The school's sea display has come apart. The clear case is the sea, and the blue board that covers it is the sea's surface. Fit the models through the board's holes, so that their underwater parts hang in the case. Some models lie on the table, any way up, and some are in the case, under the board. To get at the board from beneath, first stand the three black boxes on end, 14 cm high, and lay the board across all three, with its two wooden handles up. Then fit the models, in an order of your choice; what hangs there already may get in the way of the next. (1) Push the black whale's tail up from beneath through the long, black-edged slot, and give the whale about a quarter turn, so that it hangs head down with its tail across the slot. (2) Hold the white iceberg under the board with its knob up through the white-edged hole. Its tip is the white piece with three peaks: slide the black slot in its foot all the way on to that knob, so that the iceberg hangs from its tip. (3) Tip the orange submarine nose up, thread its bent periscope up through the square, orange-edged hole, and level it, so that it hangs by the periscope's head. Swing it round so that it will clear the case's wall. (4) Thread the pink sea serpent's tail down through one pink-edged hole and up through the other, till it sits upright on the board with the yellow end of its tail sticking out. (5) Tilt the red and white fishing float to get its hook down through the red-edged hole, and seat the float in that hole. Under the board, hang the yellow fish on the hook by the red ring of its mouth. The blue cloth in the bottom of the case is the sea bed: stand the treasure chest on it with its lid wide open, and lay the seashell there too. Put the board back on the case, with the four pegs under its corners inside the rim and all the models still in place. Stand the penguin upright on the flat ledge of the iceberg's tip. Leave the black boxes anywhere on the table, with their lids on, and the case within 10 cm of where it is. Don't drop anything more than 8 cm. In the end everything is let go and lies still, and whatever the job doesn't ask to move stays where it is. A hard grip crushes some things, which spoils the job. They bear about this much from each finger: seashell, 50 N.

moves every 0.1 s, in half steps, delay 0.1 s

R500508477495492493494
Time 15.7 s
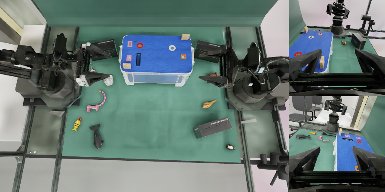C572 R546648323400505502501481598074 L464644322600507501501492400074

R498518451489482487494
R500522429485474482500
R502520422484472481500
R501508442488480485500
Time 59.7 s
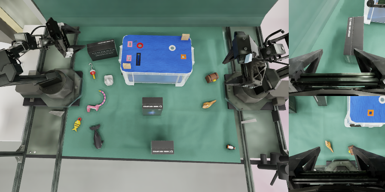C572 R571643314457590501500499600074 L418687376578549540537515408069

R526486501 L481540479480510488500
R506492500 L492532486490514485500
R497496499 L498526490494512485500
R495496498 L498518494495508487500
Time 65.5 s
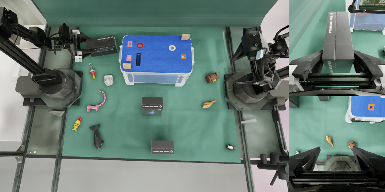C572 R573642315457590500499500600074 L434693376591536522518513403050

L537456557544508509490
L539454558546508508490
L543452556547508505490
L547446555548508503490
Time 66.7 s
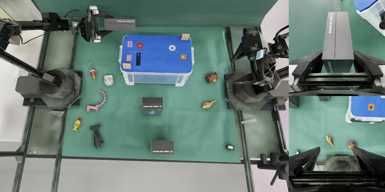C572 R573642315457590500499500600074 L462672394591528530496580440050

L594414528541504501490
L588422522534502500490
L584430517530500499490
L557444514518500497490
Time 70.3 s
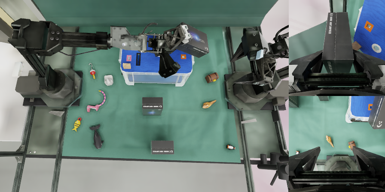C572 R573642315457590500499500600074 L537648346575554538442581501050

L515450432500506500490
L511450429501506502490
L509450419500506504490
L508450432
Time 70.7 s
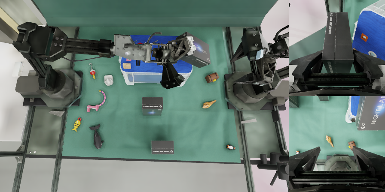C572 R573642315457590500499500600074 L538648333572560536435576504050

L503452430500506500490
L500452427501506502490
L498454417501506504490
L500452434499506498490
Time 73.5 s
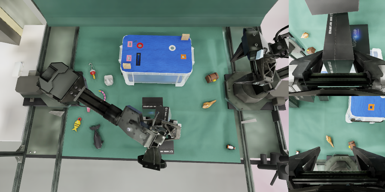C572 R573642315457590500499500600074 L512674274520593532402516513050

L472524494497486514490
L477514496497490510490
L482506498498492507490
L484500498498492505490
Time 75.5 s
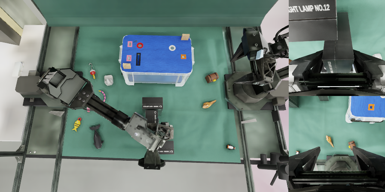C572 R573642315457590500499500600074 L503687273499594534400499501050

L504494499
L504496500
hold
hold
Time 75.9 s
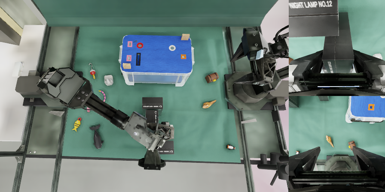C572 R573642315457590500499500600074 L504686273500594534400500501050

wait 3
L500510500
L500518500
L498522501
L496526501
L494530502
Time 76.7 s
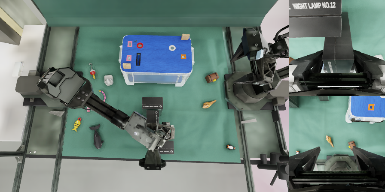C572 R573642315457590500499500600074 L505687273502594533400502501050

L493532503
L493532503
L493528503
L493522503
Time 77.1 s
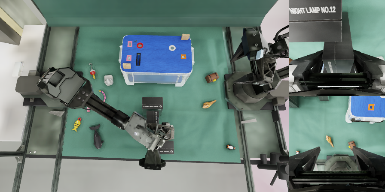C572 R573642315457590500499500600074 L505689273502594533400502501050

L493520503
L493520503
L493520503502500506490
L493520503
L494516502
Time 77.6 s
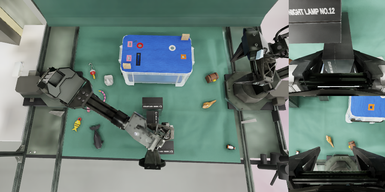C572 R573642315457590500499500600074 L504689273501594533400501501050

L496514501
L498510501
L498508501
L498506501
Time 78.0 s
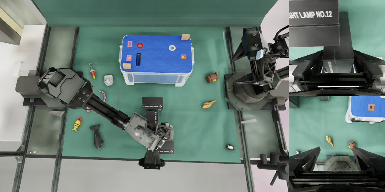C572 R573642315457590500499500600074 L504690273500594533400500501050

hold
hold
R478506509501498497460 L500502500500500500526
R458514518502494495460 L500502500500500500526
R441518536500496496472 L499502503501500502520
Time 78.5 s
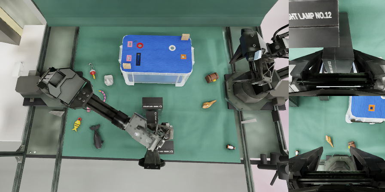C572 R570643316459591500496499600042 L504691273500594533400500501071

R436518544499498498491 L500500500
R436516546497498499500
R443516552 L501492497
R447516557497500503500 L502484495
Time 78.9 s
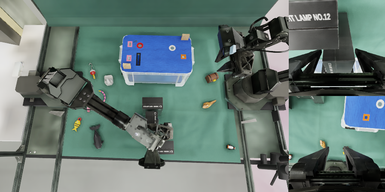C572 R559648324462593498493499600033 L503691273499594534400499501074

R451514562496502506500 L505480490
R455514567496502506500 L504476488
R460512569497502508500 L504476488
R464514572497502510500 L503474486
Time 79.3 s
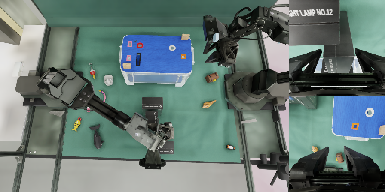C572 R552652336461592496494501600033 L504689273499594534400499499074

R470512572499504509500 L503476486
R475510574499504509500 L502476484
R478510575500504511500 L502474484
R485502551499504509500 L501480485
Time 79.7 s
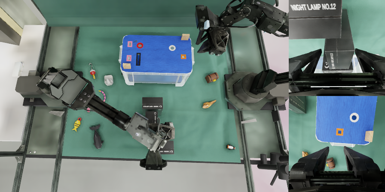C572 R547656350458591496495502600033 L504686273498594534400499499074

R489502549499504509500 L500480483
R490502557502504510500 L499478481
R493508576502506510500 L498476479
R496502551501506508500 L499482481
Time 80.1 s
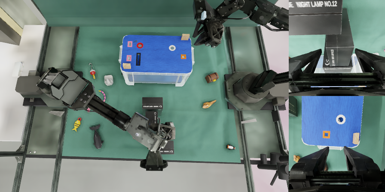C572 R546659362454589498498501600033 L504683272498594534400499498074

R499500552501506508500 L499476481
R499500558504504511500 L501474480
R501498547504504509500 L499476481
R500494523500504506500 L500472483499502496500
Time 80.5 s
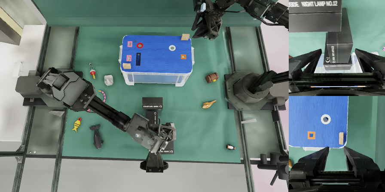C572 R547661370452588500501500600033 L504681271498594534400498498074

R494490502 L501466485
R495488498 L505452507492492490500
R495486498 L507444529487484488500
R496486495 L508436553483474483500
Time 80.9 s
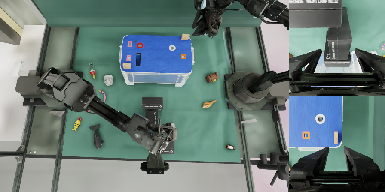C572 R546661371451587500501501600033 L505677271499595532400500495074

R499490496 L509434574481468479500
R499490496 L505450558485476484500
R501492497 L500454556485476484500
R499494498 L491456555483474483500
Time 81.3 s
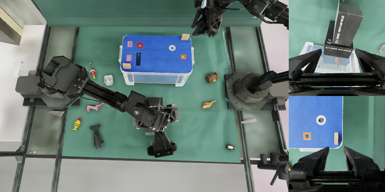C572 R546660371451587500501501600033 L506670283502597524403507477074

L494462539486480486500
L492460552485478484500
L486464557483472483500
L480460566479466480500
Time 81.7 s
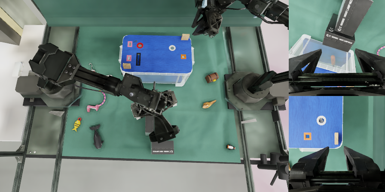C572 R546660370450587500501501600033 L504665294507599515410513459074

L476460571479464480500
L473464568482464481500
L470468561482464481500
L467474558482464481500
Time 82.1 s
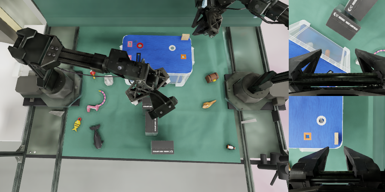C572 R546660371450587500501500600033 L500661305514599508421516440074

L464476557482464481500
L461480556482464481500
L460484552482464481500
L459488548482464481500
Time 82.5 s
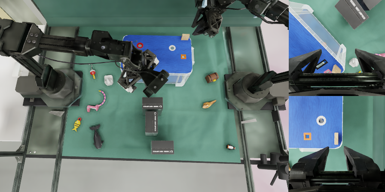C572 R546660371450587500501500600033 L492658317524597501441516421074

L459490544482464481500
L456494543482464481500
L456498541482464481500
L455502539482464481500
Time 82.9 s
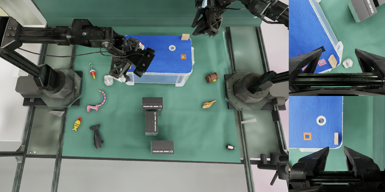C572 R546660371450587500501500600033 L484657325535594498462512408074

L458504536483464483500
L474504523489476489500
L479506517489480489500
L477508513490480491500
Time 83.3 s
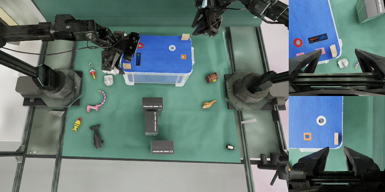C572 R546660371450587500501500600033 L479657330541591497477508403074

L477508518490478491500
L484508513493484492500
L488508509493488494500
L490508508493490494500
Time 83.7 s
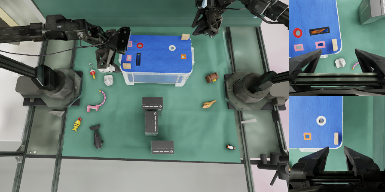C572 R546660371450587500501500600033 L474658332546589498487505401074

L490508508494488496500
L492508507494488496500
L492508507494490496500
L493508509494490496500
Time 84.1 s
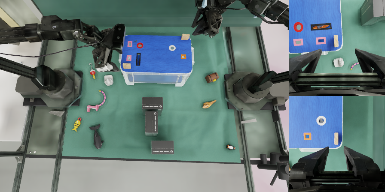C572 R546660371450587500501500600033 L472658334549587499494502400074

L496508506497492497500
L501508502
L506506498
L506506500
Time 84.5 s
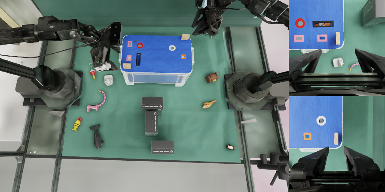C572 R546660371450587500501500600033 L471659335550586500497501400074

L506506498
L506506498
L504506499
L504506499
L502504499
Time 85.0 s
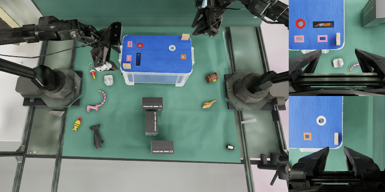C572 R546660371450587500501500600033 L471659335550586500498501400074

hold
hold
hold
R489518500 L513518499500500500460
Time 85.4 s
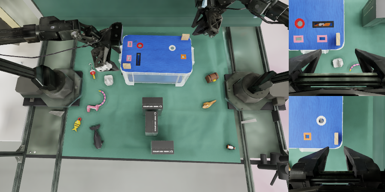C572 R546660371450587500501500600033 L471659335550586499498501400074

R481534501501502502500 L523534498500500500460
R484532498 L518530497500500500472
R485534499 L516528498500500500492
R485536499 L516528498
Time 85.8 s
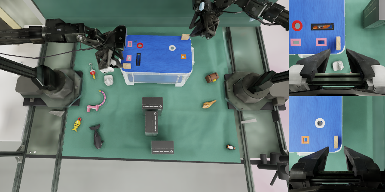C572 R543663371449586502502499600033 L474664335550586499498500400033

R484538498 L516528498
R489530498 L512522498
R490526497 L510516498
R493524498 L508514499
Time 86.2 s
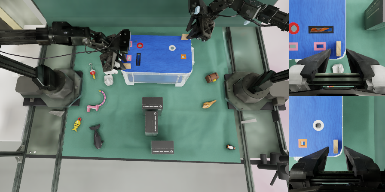C572 R541667371449586502502499600033 L477669335550587500499500400033

R493524498 L507514497
R493524498 L509514496
R493524498 L509516496
R493524498 L507512497
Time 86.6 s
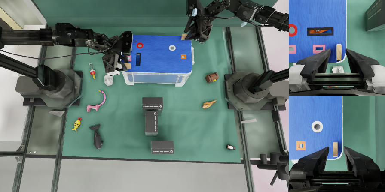C572 R539670371449586502502499600033 L479671335550587499498500400033

R497518497 L504508499
R499514498 L501504497
R501510497
R501510497
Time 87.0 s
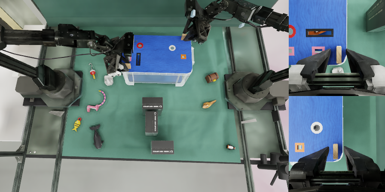C572 R539671371449586502502499600033 L479672335550587499499500400033

R501508497
R500510496
R502508499
hold
hold
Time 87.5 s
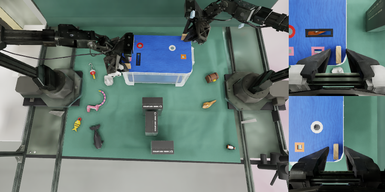C572 R539672371449586501502500600033 L479672335550587499498500400033

hold
hold
R500500500502500499467 L500498500500500500467
R500500500500502500467 L500498500500500500467
R500500500500500500482 L498500501500498500482
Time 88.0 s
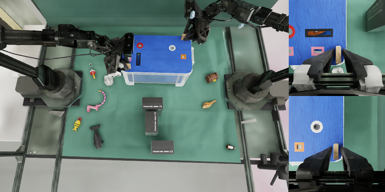C572 R539672371449586501502500600010 L479672335550587499498500400010

R500500500500500500491 L500498500500500500491
R499500498500500500491 L500498500499500498491
R500498500500502500491 L500500500500500500491
hold
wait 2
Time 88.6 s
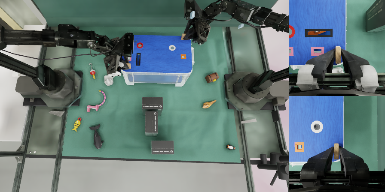C572 R539672371450586501502500600010 L479672335550587499498500400010

hold
R500478500 L500478500
R500458500 L499458498
R501450480 L502450478
R499450460 L502452456
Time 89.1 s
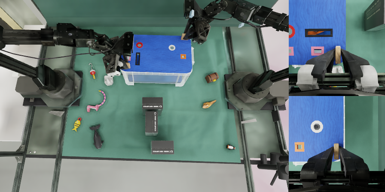C572 R539669369450587500503501600010 L479669334549587499498500400010

R498464441 L503468435
R499476430 L503480424
R500488440503496503491 L503490435
R500490438 L503490435
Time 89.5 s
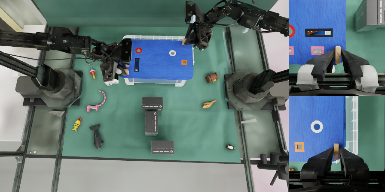C572 R538666356451587500502501600010 L478666320549587499498500400010

R498490434 L502490428500498496491
R500492438 L503492435
R500492438 L504490432
R501494435503498501491 L505492429
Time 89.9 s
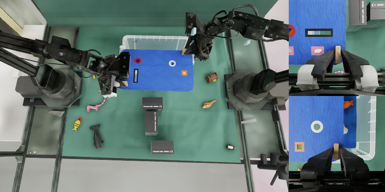C572 R538665346450587501502501600010 L477665310550586500499501400010

R500496440 L505494436
R500496438 L506496431498500501491
R498496434503496501491 L506494427
R498496439 L504494434
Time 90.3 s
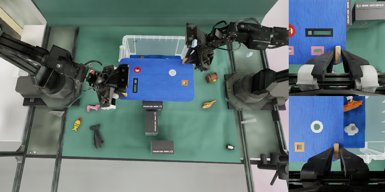C572 R537665333451587500502501600010 L477665297550587499499500400010

R498496439 L506494431
R497496432 L503496426
R498496439 L504494432
R497496437501496504491 L505492429
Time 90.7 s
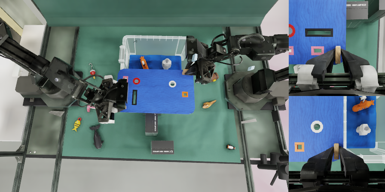C572 R537665321451587500502501600010 L477665285550587499499499400010

R497496432 L505494425
R498496439 L504494432
R495496438 L503492430
R493496432 L503494424500498500491
